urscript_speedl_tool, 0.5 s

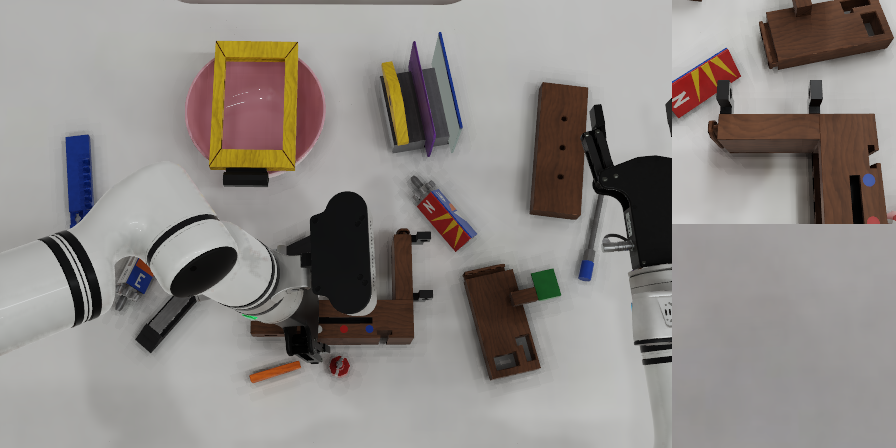R 273 755 309, -9 -6 99, 100 -5 8, 62. L -19 898 150, 26 97 0, 2 0 -100, 55. Camera 950, 0 96 27, 100 0 0

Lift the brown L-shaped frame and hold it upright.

speedl(in_tool([0.000, 0.000, 0.000, 0.00, 0.00, 0.00]), a=5) # right
rq_move(0) # right
speedl(in_tool([0.000, -0.001, 0.000, 0.00, -0.01, -0.01]), a=5) # left
rq_move(255) # left
